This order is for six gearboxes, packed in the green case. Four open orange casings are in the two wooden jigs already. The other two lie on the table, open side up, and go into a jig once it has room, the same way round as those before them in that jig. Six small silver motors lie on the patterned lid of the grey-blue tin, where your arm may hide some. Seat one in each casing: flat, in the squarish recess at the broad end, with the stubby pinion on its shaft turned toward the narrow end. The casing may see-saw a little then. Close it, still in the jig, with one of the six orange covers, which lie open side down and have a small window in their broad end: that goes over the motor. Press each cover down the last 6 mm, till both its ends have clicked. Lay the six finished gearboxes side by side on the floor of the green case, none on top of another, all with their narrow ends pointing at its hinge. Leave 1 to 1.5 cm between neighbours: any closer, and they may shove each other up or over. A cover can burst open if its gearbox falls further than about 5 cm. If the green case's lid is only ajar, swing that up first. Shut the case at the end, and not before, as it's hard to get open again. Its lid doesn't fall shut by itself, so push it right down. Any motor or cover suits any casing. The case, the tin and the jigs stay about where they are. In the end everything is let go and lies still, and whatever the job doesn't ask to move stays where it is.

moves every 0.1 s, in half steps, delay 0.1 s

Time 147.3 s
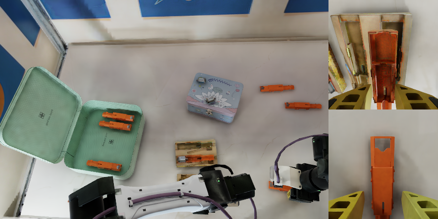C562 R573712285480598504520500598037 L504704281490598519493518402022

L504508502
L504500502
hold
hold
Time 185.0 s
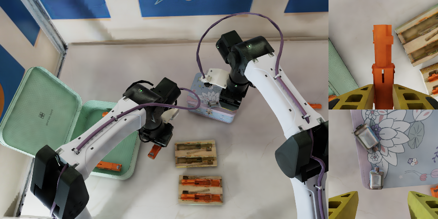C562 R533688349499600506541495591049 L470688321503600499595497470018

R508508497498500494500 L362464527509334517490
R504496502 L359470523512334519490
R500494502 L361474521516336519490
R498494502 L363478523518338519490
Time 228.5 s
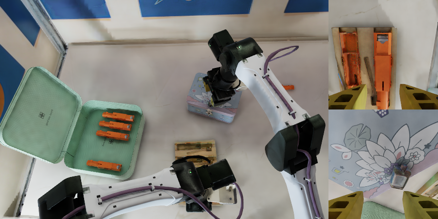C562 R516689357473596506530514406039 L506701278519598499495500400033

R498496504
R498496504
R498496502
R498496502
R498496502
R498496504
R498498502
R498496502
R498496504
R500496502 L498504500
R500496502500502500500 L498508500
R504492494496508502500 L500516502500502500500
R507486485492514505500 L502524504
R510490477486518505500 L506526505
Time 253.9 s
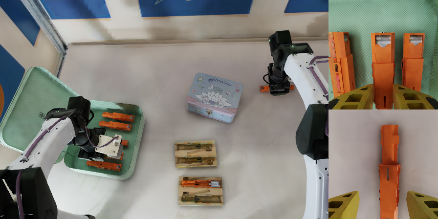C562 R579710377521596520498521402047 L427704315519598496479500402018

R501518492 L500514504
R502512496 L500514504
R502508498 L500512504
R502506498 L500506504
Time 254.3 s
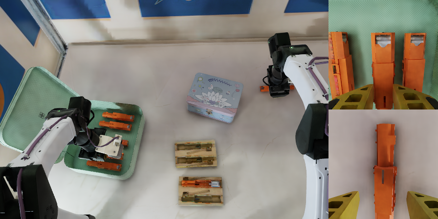C562 R579712377521596519499520402047 L427706316519598495479499402018

R500504498
hold
hold
hold
L500500500500500500514
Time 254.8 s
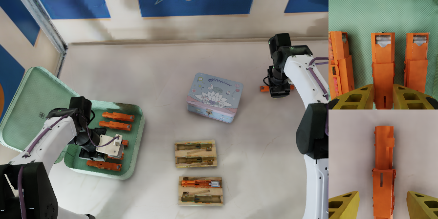C562 R580712376521596519499519402047 L427706316519598495479499402018

L500500500500500500506
hold
hold
hold
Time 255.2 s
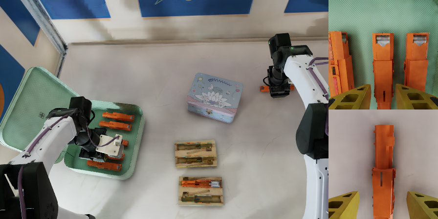C562 R580712376520596519499519402047 L427706316519598495479499402024

hold
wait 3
R500500500500502500462 L500492500
R500500500500502500462 L500486498
R500498500500502500480 L502476504500500500509
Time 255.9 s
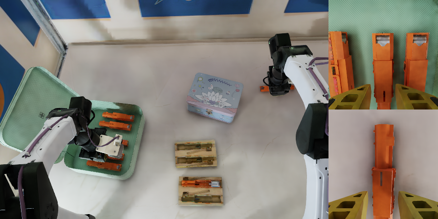C562 R580712376520596519499519402018 L427706316519598495479499402024

R500498502502500500492 L505468510502500498509
R500498502502500500492 L510466529512500497506
R500498502502500500492 L517472543518500495500
R500496500 L522478550520498494500
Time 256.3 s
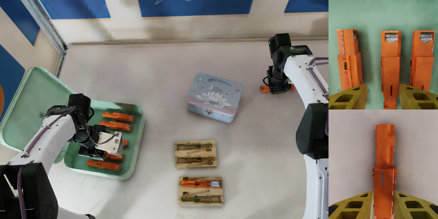C562 R580712376520596519499519402018 L427704318519598497479501402032

R500494500 L525478564525498492500
R500468500 L525486558523498492500
R500442500 L524498546517498493500
R496430496500494500490 L521506534511498493500
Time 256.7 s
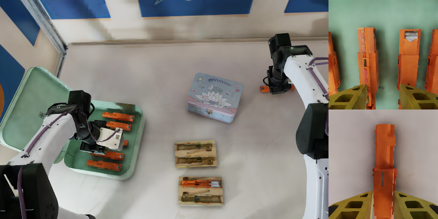C562 R580711377520596519499519402018 L428704324519598506479510403032

R489428489498488498490 L520512526507498491500
R468440454488464497490 L518514521505498492500
R448436430482440495490 L517516515503500492500
R420412402479408494490 L519514509503500492500
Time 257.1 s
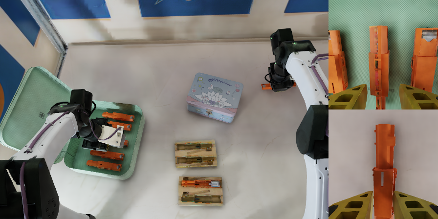C562 R578709373519597515509513401018 L428706327519598508479512403032

R395380392484382495490 L518512505502500494500
R382362385488364497490 L518508503502500494500
R382364381488356499490 L518504501502500494500
R386382375486354499490 L518502503501498492500
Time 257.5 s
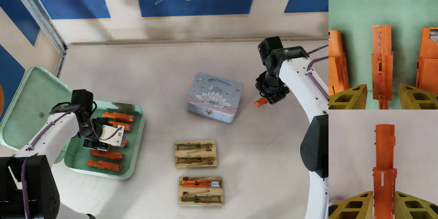C562 R561696355512598514562503422018 L428707328519598509479513403032

R389398366484352499490 L518502505499498492500
R390424360486350499490 L519500509499498492500
R392438356488348501490 L519500511500500494500
R392464354492348505490 L519492516502500494500
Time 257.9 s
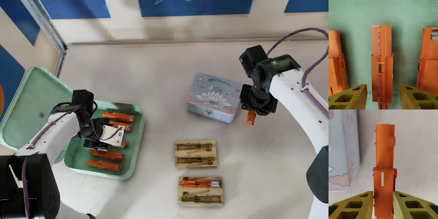C562 R544688335504599510598498483018 L428708328519598507479511403032

R392484360497348508490 L520486520504500494500
R391504364503350512490 L520482524505498494500
R384512377509350517490 L518482523504498494500
R379512387516350523490 L520484520504498494500
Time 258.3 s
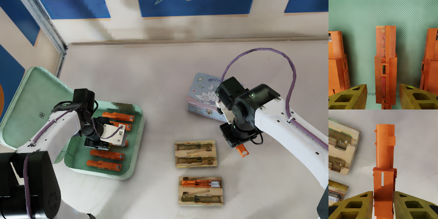C562 R529693311498600501584501554018 L429708329519598508479512403032

R377510394518352527490 L520484522502500494500
R388504409520370528490 L520486520502500494500
R397500422518384529490 L520486520502500494500
R422492452518416527490 L519486515500498494500
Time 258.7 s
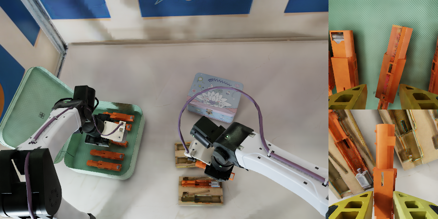C562 R515701293491600498531504595018 L429707332519598509479513403032

R442488473514442525490 L519488515500498494500
R463492489512466521490 L519488516500498494500
R472496496510480519490 L519490515498500494500
R476496498507486515490 L519488513498500494500
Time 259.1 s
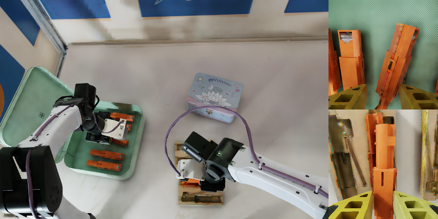C562 R511705290487599499511502599018 L430707334519598510479514403032

R476496498507490515490 L519488511500500494500
R480490498505490514490 L519490507500500494500
R482490495505492512490 L518490505498500494500
R484482497505492510490 L516490505500500494500
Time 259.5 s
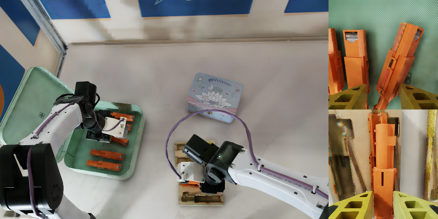C562 R510707289485599499509502600018 L430707335519598510479514403032

R484482497505492510490 L516490505500500494500
R484482497505492510490 L516490503500498494500
R484482497505492510490 L516490503500498494500
R484482499505494510490 L516492503500500494500
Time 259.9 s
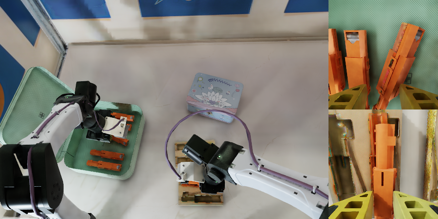C562 R510707289485599500508502600018 L430707336519598510480514403032

R486484499503496510490 L512494501
R488484499503498508490 L508496499
R492488499 L504500496
R498494498
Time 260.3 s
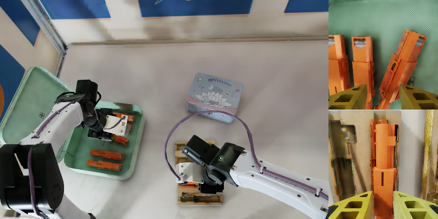C562 R508705289481598501505500600018 L432706336522597510480514403032

hold
R506500500
R506500500
R506500500
R504500500
R504500502
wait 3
R500500500482498499490 L498500494506506500500
R498500498464496499490 L495498490514514499500
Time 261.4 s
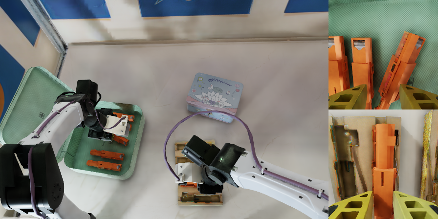C562 R507704289479598499505502600018 L432706335522597509479514403032

R496502500462494499490 L493496483526526498500
R496514496466494497490 L489486483540536499500
R505520482473492494490 L490472497552540498500
R505516482481494493490 L487468509556538499500
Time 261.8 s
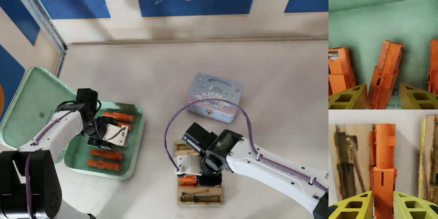C562 R506704290478597488504514599018 L432708329525596513468520407032

R503512490488496495490 L491480519544528500500
R502510496490498495490 L496488526532518501500
R500510498492498495490 L496494530524512502500
R502510498494498496490 L496498526520506500500
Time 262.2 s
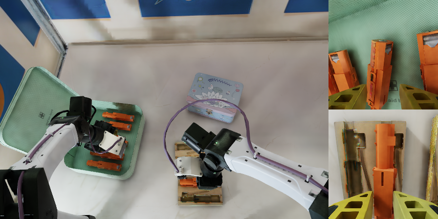C562 R506704290479597484503517599018 L432707329527594521459531414032

R504508498 L498504520516506501500
R504504498 L499508516512504501500
R502504498 L499510516512504501500
L499512516510502501500
